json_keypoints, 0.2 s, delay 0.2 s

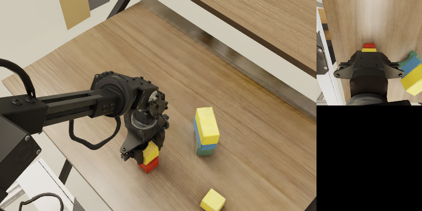R 220 37 55, 0 0 -100, 100 -3 0, 31. Camera 24 -187 592, 42 42 -81, 71 -71 0
{"arm": {"points": [220.0, 36.8, 175.3, 194.1, 37.4, 55.4, 245.0, 35.7, 55.2]}}

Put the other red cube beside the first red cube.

{"arm": {"points": [220.1, 35.6, 170.0, 183.7, 36.3, 50.3, 254.1, 33.9, 49.7]}}
